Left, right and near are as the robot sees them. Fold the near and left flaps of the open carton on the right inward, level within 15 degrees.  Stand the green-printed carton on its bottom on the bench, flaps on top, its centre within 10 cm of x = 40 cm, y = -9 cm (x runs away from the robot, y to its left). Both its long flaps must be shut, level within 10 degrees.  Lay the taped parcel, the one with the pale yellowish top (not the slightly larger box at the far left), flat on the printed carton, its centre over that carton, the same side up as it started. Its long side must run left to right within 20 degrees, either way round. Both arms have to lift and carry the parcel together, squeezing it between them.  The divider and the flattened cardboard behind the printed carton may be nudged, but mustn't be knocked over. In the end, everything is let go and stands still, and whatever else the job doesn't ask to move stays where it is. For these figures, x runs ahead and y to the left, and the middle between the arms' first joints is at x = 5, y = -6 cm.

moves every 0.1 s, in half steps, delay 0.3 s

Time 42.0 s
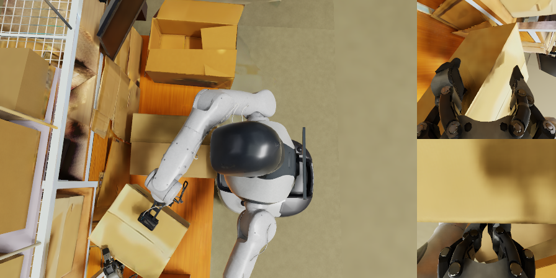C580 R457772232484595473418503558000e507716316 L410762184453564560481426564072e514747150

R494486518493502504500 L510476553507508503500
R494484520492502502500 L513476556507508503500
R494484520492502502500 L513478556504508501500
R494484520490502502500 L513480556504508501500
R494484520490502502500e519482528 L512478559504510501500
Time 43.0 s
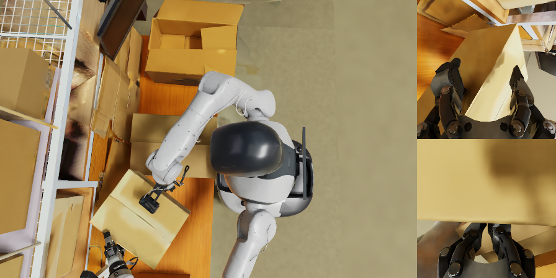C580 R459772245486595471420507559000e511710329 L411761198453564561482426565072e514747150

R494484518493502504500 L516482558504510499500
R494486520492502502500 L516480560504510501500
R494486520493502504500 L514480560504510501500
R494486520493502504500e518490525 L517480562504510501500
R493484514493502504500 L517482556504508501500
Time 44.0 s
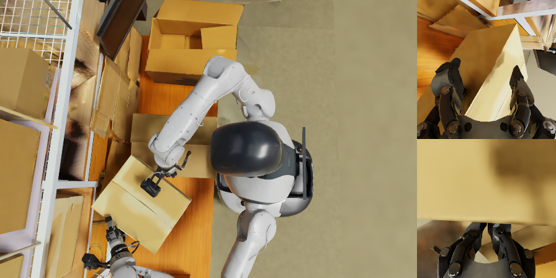C580 R460771258487594468421510560000e515708341 L411760212453563562484425564072e512746152

R496484517493502504500 L519482563504510501500
R496484517491502504500 L521482563506510501500
R493486514493502504500 L521484557506512499500
R495486514492504502500 L520484557504512499500
R495486515492504502500 L520482559504510501500
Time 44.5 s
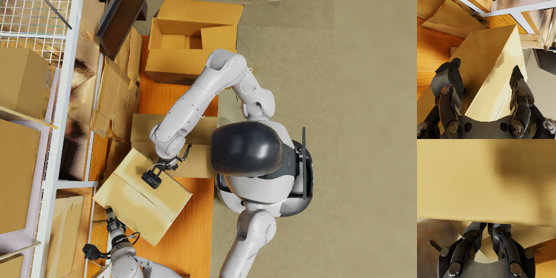C580 R461771265488593466422512561000e517708347 L411760220453564562484426565072e510746153

R498486519492504502500 L521482563506510501500
R498486519492502502500 L523484562506512499500
R496486517494502501500 L521484563504512499500
R496486519494502501500e518496516 L521482563504512499500
R498486519494502501500e521496518 L523482562506512501500
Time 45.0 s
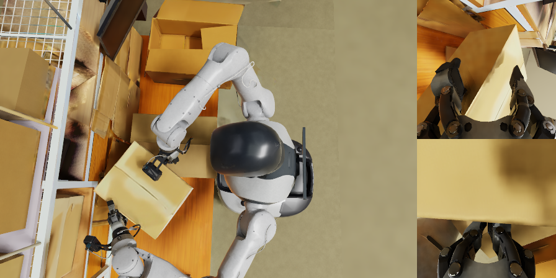C580 R462771271488593465423514562000e520708353 L412760227454563562485425565072e508745154

R497486513495504503500 L523482556506512501500
R499486513493504504500 L523484556504512499500
R499486515492504502500 L524484560504510499500
R496486517492504502500 L524484560504510499500
R498486517494504501500 L524484560506512499500
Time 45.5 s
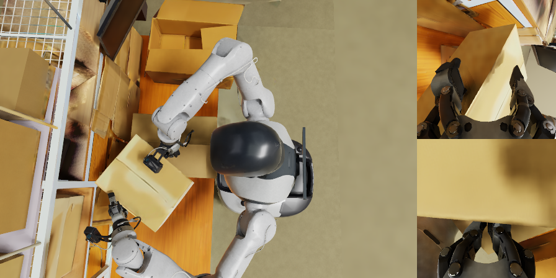C580 R463771277489593464424516563000e523709358 L412760234456563563487425565072e505745157

R500486518494502501500 L525484564506514499500
R500488518494502501500 L525482564506512499500
R498488519492504502500 L525482562504512499500
R499488513494504501500 L525482556504512501500e495482514
R499486513494504501500 L527482555506512501500e495480514
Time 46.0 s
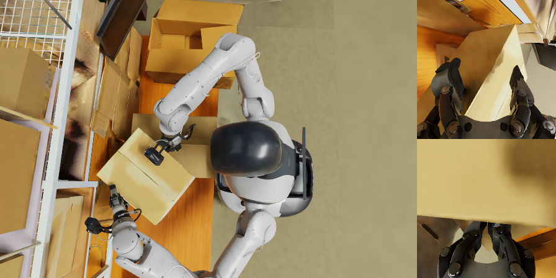C580 R465771283490592462426518564000e525710363 L412760241457564564487426566072e503744159

R499486515494504501500 L528482557504512499500
R500488518492504502500 L527484562504514499500
R500488518492504502500e524500515 L527484562506514499500
R502486516494504501500e524498513 L527482562506512499500
R499486515494506501500 L524482560506512499500
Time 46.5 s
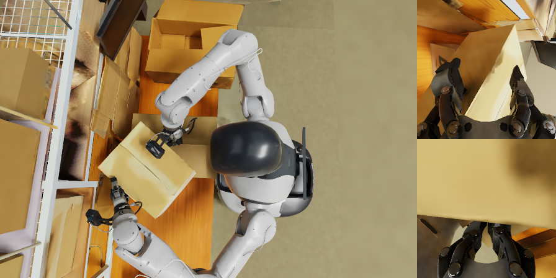C580 R467771289491592461428521566000e528711368 L413760248458564565489426566072e501742162

R502486516492504502500 L526480560506512499500
R499488513492504502500 L525482556506512499500
R500488510494504501500 L527482555506512499500
R503488512494506501500 L528482557506514499500e492480520
R503486514494506501500 L528480559506514499500e493478522
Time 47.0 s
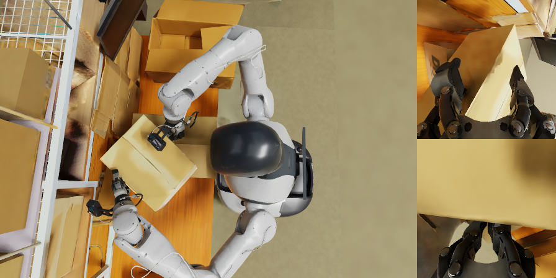C580 R468771295492591459430524567000e532712372 L414760256460564566491426566072e498741165

R503486514492506502500e525500511 L526480560504514499500
R503488514492506500500e525500511 L526482560504514499500
R501488514492508502500 L528482557504514499500
R501488512492508502500 L530482557506514499500
R500488508494506501500 L528482551506514499500
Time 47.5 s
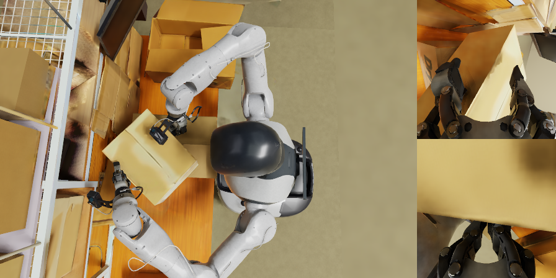C580 R471771300493590458433527569000e536714376 L414760263463564567493426567072e496739169

R503488505496506499500 L529482553506516499500
R505488505496508499500 L530482557506518499500
R508488506494508499500 L530484559506518499500
R508488506493508497500 L532486558505518497500
R508488506493510497500e523496501 L532486558503518497500
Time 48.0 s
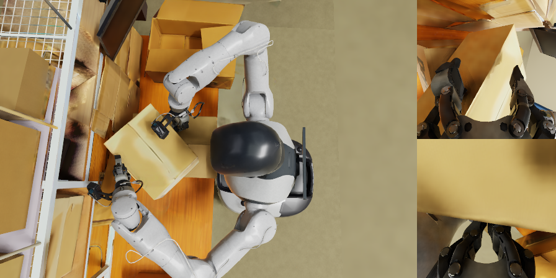C580 R473770303493590456437530572000e540715378 L415760270466563569497426567072e493738173

R506488507496510499500e524494498 L532486558504518499500
R504488507496510499500 L532486556504518499500
R500488502496508499500 L530486548503516497500
R502488500496508499500 L530486548503518497500
R506488499496510499500 L533486552506520499500
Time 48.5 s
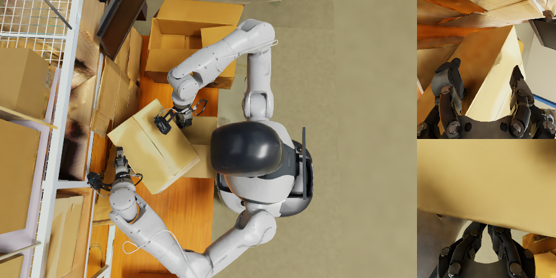C580 R477770306495589455444534575000e544715380 L416760278471563572502425567073e490737179

R508490500498512499500 L534488556506522499500
R508490500498512499500e523492495 L536488555503522497500
R508490500498512499500e523490493 L534488556503522497500
R504490501498512499500 L533486554503522497500
R498490499496508501500 L530486542503516497500
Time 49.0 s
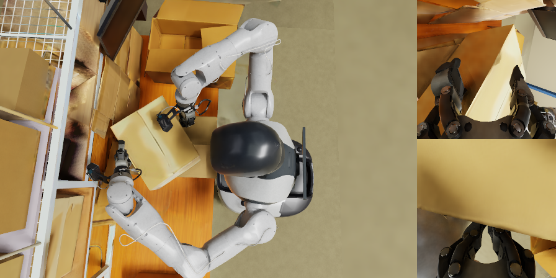C580 R481770307496589456451537579000e547715381 L417760284478563574508425566073e488737184

R501492494498510500500 L532488542503518497500
R506492488500516500500 L538488547503524497500
R507492486500518500500 L537490551503526497500
R505492486500518500500 L536490549503526497500
R498492490499512502500e517488486 L532490540503520497500
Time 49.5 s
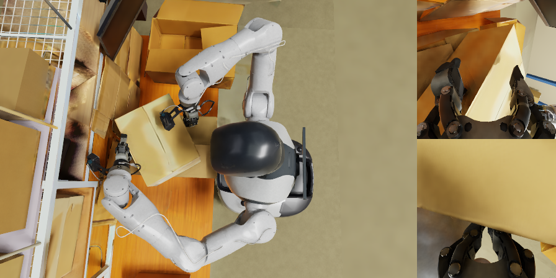C580 R485770307497590456460539583000e550714380 L419760291486563576515426565073e485736191

R495494489499512504500e519486483 L534492539503520497500
R497496486501518504500 L536494541503524497500
R500498484502518501500 L539496544503524495500
R496496484500516502500 L536496541503522495500
R491494490501512504500 L533492535503520497500
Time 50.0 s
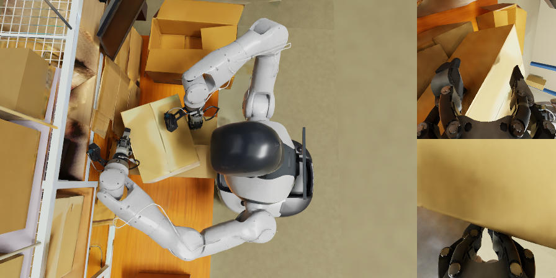C580 R489771304496591458472539587000e554712377 L421761297497563577524426562073e483737199

R488498491499512506500 L532496532503518497500
R487500489499512506500 L532498530503518497500
R488500491499512504500 L534500529503518495500
R488500491499512506500 L532498530503516495500
R486500491499510506500 L531498528503516497500
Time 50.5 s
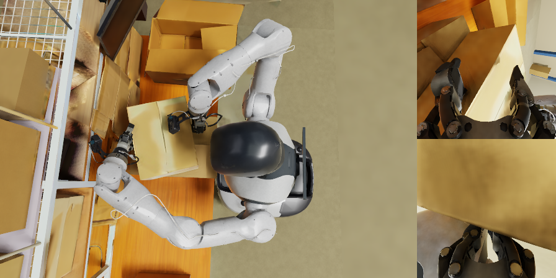C580 R492772301495592460483539591000e557710374 L423763301506563577532426559073e482738208

R486498493499510506500 L531496526503514497500
R484498493499510506500 L528496524501514496500
R483496496499508506500 L528496522501514496500
R483496496499508506500 L528496522503512497500
R483496496499508506500 L527494520503510497500
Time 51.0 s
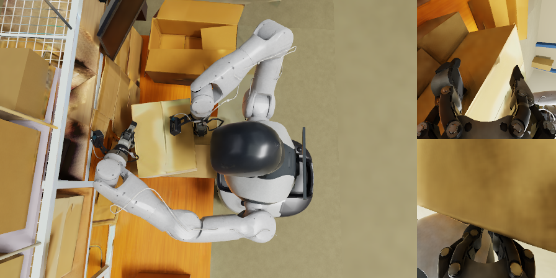C580 R494775298493592461490539592000e557709373 L425765304512563576536425556073e481740213

R482496500499506506500 L527494518503510495500
R482498500500504508500 L525496519503510495500
R480500501500504508500 L524498517503508497500
R480500501499504506500 L524498517503508497500
R480498501499504506500 L524498515501508498500
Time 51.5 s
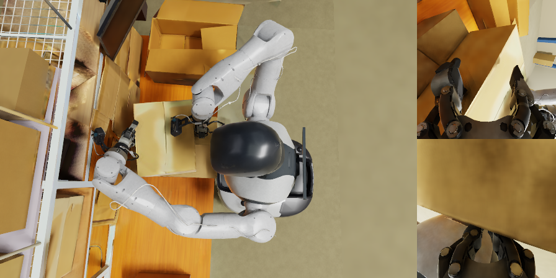C580 R494776297493592461493538592000e557708372 L426766306515563576538425555073e481741217

R480498501500504508500 L524498515501508496500
R480500501500504508500 L524498515501508496500
R480500501499504506500 L524500515503508497500
R480498501497504507500 L524500515503508497500
R480496503497504507500 L524500515503508495500e502494508
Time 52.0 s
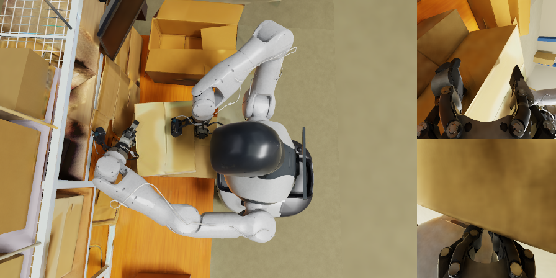C580 R494778297492592462494538592000e557708372 L426768306516564576538425555073e481742217

R480496503499504506500 L524500517501508496500e503494512
R480496503499504506500 L523500517499506496500
R481496505499504506500 L524500517499508496500
R482496504501504506500 L524498517501508496500
R482496504501504506500 L524498515501508498500
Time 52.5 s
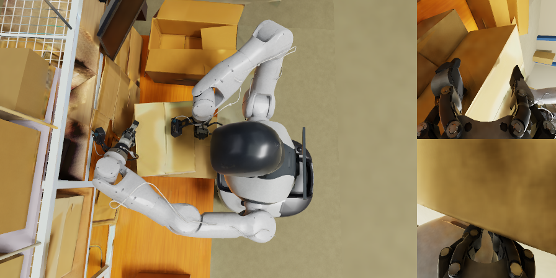C580 R494778296492592461494539592000e557708372 L426768306516563576539425553073e481742217

R482496504499504506500 L524498515501506498500
R482496504499504506500 L524498515501506496500
R482496504499504506500 L524498515501506496500
R482496504499504506500 L524498515501508496500
R482496504499504506500 L524498515501508496500
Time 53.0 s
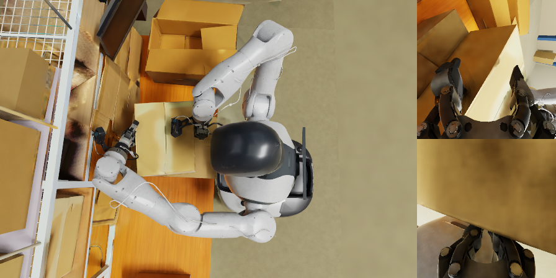C580 R494778296491592461494538592000e557708372 L426768306516563576539425554073e481742218

R482496504 L524498515501506496500
R482496504 L524498515501506496500
R482496504 L524498515501506498500
R482496504 L524498515501508498500
R482496504 L526498514501508496500
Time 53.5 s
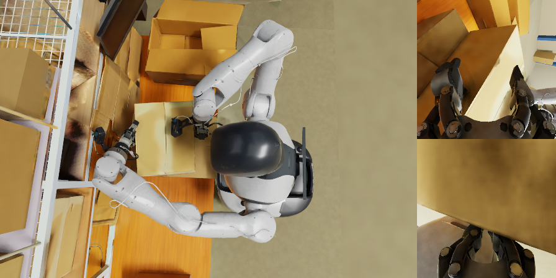C580 R494778296491592461494538592000e557708372 L426768306516563576539425554073e481742218

R482496504 L524498515501506496500
R491494504 L516498515501504496500
R499492504 L509496514
R511480512497506507500 L494492510501498496500
R522468515494508508500 L478488503501492498500
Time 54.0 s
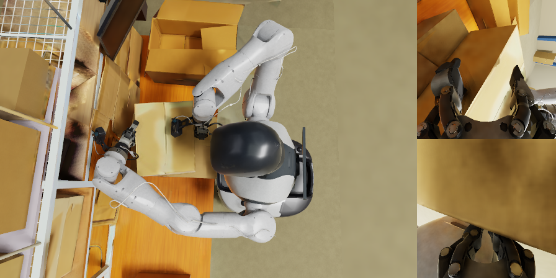C580 R494778296491592461494538592000e558709373 L426768306516563576539425554073e481742218

R516440535489518513500 L478468466502484500500
R510422551483526516500 L481450428502478501500
R500412564483524524500 L486438405506474499500
R498414572486520530500e594570523 L492440412511472493500
R495416577487518534500e593566509 L495448419514472491500
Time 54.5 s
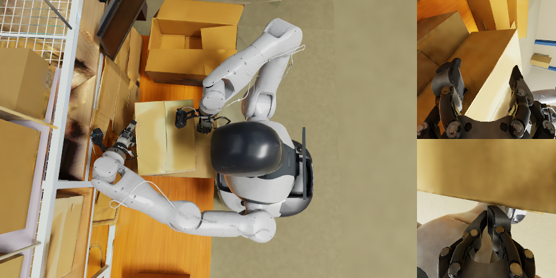C580 R496770303479589459501542591000e569715378 L423766303513563577533424557071e482741217

R493420584490520535500 L495454425516472490500
R499450548494510520500 L496458431518472488500
R505482511497502505500e522506489 L497460433518472488500
R504500499e513492487 L499472459511484493500e515518449
L499484486504496499500e502514483
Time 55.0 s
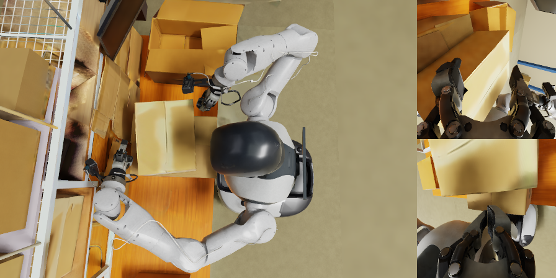C580 R494751321450576458505551586000e588731384 L421755283498555583511417555071e486737189

L500492502
R503500497 L498494500
L496492499
L496494499
L498494499
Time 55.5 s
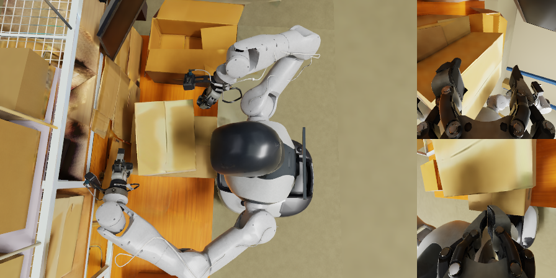C580 R494750322449575458504551586000e590731383 L421751276493551586503414551071e489739179

hold
hold
hold
hold
hold
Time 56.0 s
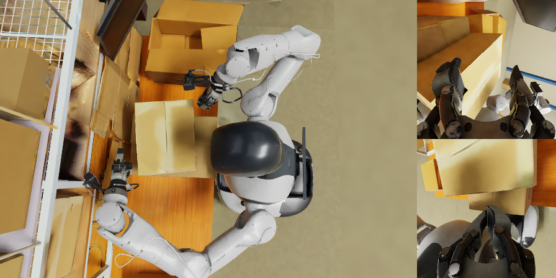C580 R495750322450575457504552586000e590731383 L421751276493550586503414551071e489739179

hold
hold
hold
hold
hold
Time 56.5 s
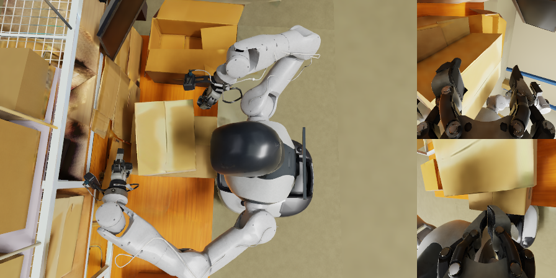C580 R495750321450575457504552586000e590731383 L421750276492550586503414551071e489739179

hold
hold
hold
hold
hold
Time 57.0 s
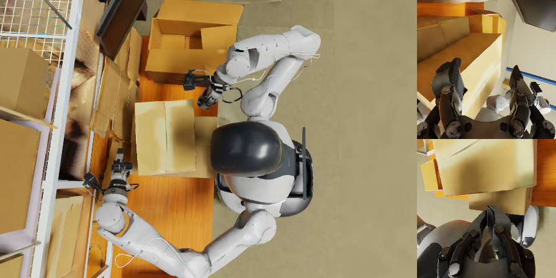C580 R495750321450575457504552586000e590731383 L421750276492550586503414551071e489739179

done
